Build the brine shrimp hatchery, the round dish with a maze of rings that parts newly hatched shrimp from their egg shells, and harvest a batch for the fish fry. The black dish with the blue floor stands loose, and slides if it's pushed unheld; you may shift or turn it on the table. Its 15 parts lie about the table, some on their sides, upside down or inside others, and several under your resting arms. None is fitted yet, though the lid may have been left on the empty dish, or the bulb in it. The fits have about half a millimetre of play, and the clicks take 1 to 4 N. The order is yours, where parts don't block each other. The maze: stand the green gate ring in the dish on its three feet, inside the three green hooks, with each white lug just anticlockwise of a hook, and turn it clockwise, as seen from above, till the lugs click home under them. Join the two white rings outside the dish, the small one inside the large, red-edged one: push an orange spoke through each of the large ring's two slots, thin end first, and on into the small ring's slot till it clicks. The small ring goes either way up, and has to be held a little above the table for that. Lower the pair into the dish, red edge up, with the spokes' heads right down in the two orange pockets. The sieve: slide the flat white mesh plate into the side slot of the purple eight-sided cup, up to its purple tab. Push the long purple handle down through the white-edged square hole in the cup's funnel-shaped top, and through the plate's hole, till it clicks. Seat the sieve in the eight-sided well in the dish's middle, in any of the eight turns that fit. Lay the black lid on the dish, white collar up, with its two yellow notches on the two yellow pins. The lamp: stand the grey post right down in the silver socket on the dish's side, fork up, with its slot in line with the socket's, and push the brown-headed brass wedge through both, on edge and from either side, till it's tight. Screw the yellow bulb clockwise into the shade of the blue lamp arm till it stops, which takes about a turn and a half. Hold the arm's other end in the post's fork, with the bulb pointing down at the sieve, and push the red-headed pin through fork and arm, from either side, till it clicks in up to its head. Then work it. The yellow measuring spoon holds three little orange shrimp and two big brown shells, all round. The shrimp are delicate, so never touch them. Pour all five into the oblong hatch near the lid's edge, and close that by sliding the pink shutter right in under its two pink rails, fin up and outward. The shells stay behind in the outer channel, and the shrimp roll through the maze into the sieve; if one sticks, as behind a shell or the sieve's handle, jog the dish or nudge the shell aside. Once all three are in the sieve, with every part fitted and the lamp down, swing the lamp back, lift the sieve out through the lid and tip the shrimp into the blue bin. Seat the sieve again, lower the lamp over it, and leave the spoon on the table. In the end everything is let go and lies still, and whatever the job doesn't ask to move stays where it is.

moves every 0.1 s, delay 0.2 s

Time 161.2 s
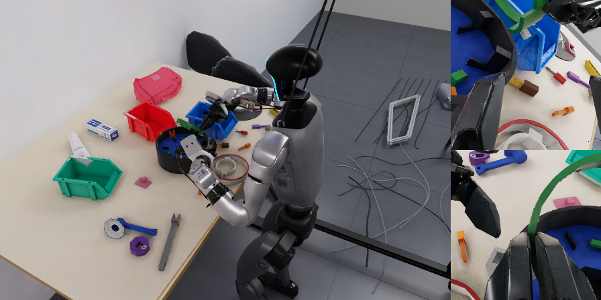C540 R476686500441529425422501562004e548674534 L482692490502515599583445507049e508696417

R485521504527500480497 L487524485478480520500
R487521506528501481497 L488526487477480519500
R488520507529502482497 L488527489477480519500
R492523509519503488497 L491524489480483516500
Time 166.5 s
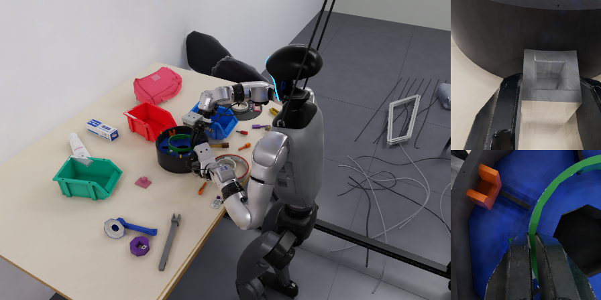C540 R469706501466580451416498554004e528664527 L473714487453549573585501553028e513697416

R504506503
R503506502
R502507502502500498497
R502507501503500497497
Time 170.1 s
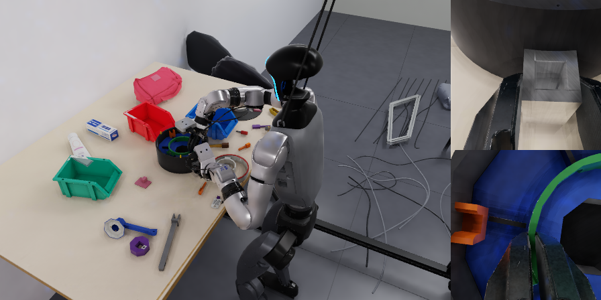C540 R466709498463587467437502577004e523665521 L473714487453549573584501553028e513697416

R499501497
R499502497
R499502497
R499501497
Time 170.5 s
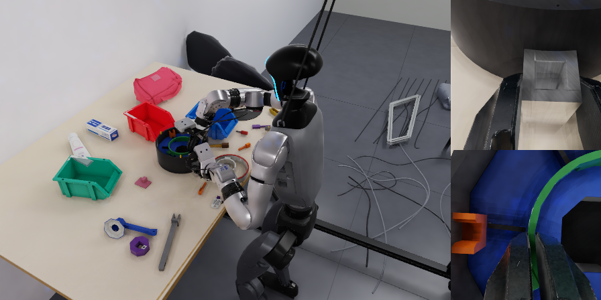C540 R466709498461587469441502581004e523666520 L473714487453549573584501553028e513697416

R499501497
R499502497
R499502497
R499501497
R499501497
R499502497
R499501497
R500500499
R500498500499501500497 L500500501
R501497500499501500514 L499500502500500500514
R501497501500501500510 L499500502500500500512
R501497500499500501506 L499500502501500500510
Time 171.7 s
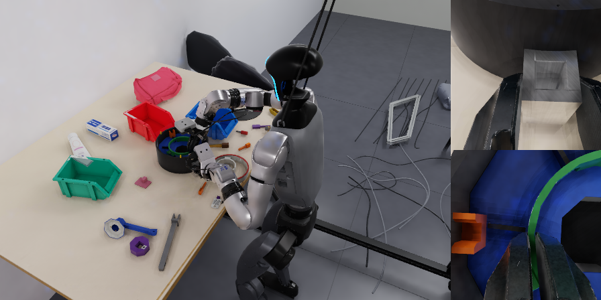C540 R466709498461587470442502581005e523666520 L473714487453549573585501553028e513697416

R500495496 L499500502
R500487495498498502500 L503492494
R500480495499497502500 L507484486500498499500
R504476499498498503529 L509478486499502500500
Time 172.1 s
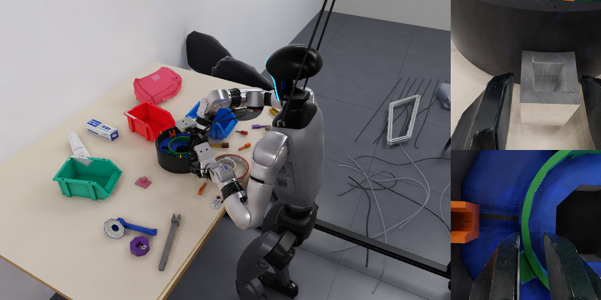C540 R467710500461588471443502582014e523666521 L473714487454550573585501553039e512697417

R507475502497498504529 L509476490499506502500
R513478507495499506517 L508484497495515505500
R517481511493500507500 L508488503493522507500
R524484514492500509500 L510495506490526507500
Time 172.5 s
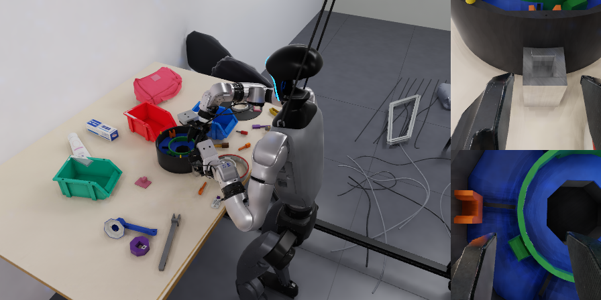C540 R469703503459586471443501582041e526664525 L476708483456550574587504549039e511695413

R529483514491499511500 L515500507489527505500
R533487512492498512500 L516503506489527505500
R533487510493497513500 L516504504488526506500
R534491509495497512500 L516505502487526506500
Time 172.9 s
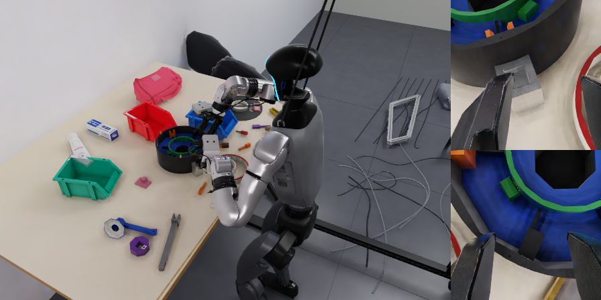C540 R480701511452581466447504585041e539667533 L481705485477557579597516517039e501687411

R536494510496498511500 L517506500487526505500
R536499508496497510500 L516508498486525505500
R535501507497497510500 L516509497486525505500
R535505505499495509500 L514509496485525505500
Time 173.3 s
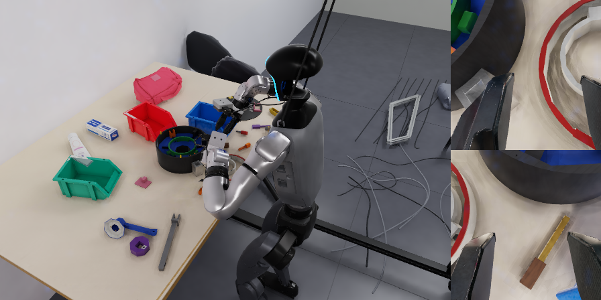C540 R495703518445576464449504586041e560668538 L488706485499568573595522480039e492678412

R536507505500494509500 L513510494484525505500
R537510505502493508500 L513509494484525505500
R538512505503493508500 L512509493484525505500
R527506503503493507500 L511509494484525505500
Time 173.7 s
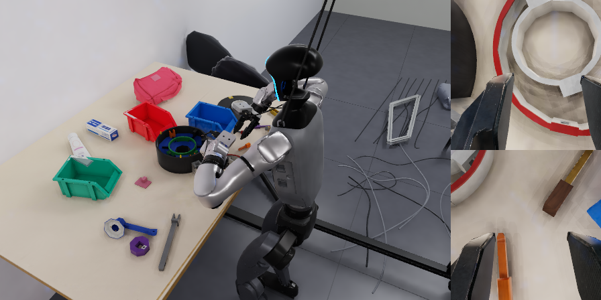C540 R509709522444573461448505585041e577665536 L494708484515579559584521450039e486672416

R516501504503494507500 L510508495484525506500
R503496502502496506500 L506505498483524507500
R501497500501498503500 L502503500483524508500
R499496499 L497501502485518507500
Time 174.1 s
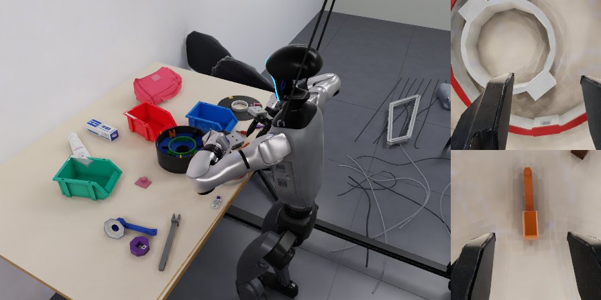C540 R522714523443572460443501582041e586659532 L500711482526590536561513422039e481667425

R500497499 L494500503488513506500
R500498498 L494499504494506503500
R500498498 L494498504499502502500
R500499498 L494498505
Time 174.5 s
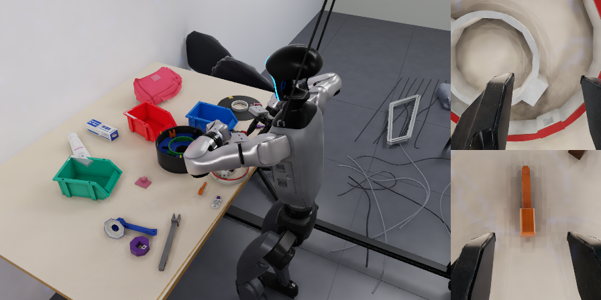C540 R522714524442571460442498581041e587658532 L502712481525596510537500407039e479662436

R500499498 L494497506
L494497505
L494497505
L495497505
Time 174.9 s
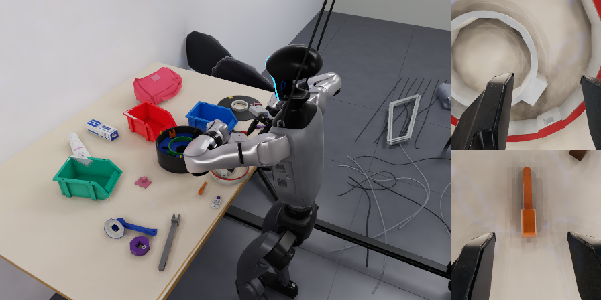C540 R522714524442571460441498581041e587658532 L502712481525596508536498407039e479662437

L496497504
L498498502
hold
hold
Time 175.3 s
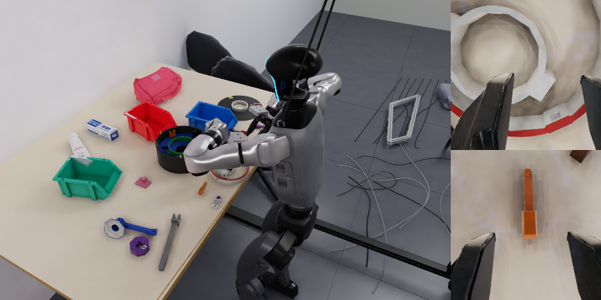C540 R522714523442571459441498581042e587658532 L501711482524597509536500407039e479662437

hold
hold
R497506498499500499490 L501507501500500500487
R495511497499500499490 L502512502500500500487
R496513498499500499494 L503514501500500500493
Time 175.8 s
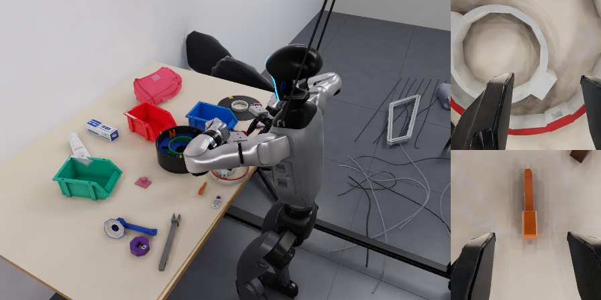C540 R522713523442570459441498581040e587659532 L500711482524597510536500407036e479662437

R501516499 L503513501
R500513499 L503511500
R498511499 L503511500
R499508501 L503508500
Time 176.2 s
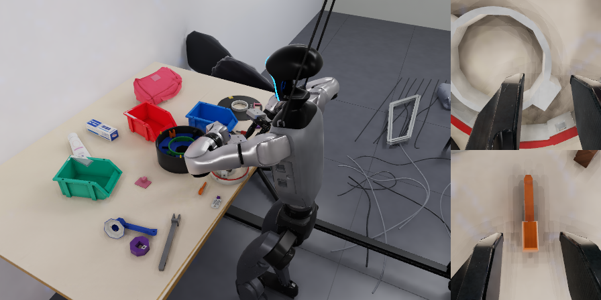C540 R520716522441569458441500581033e586663532 L501715483524597510537501407027e479664438

R499508500 L503508500
R499509500 L503509500
R497509499 L503510499
R498507501 L503508499
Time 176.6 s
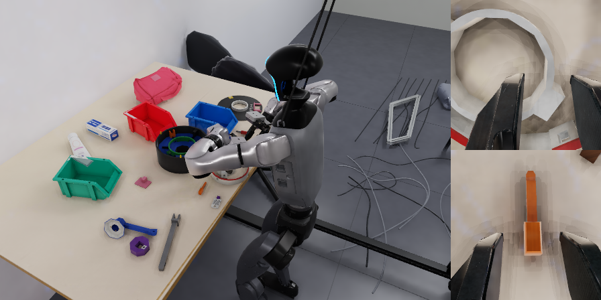C540 R519719521442569457441500581033e585665532 L501717483524597510537501407027e479665438

R499505501501500499468 L503505499499501499473
R500503501501500499468 L503503500499501499473
R500502501501500499482 L503502499499501499486
R500502501501500500492 L502502499
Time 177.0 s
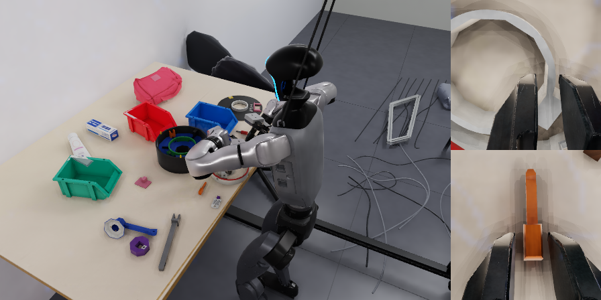C540 R519720521442570458441501581014e585667532 L501719483524597510537501407009e479666438

R500502501501500500492 L502502499
R500502500501500500492 L502502499
L502502499
L502502499
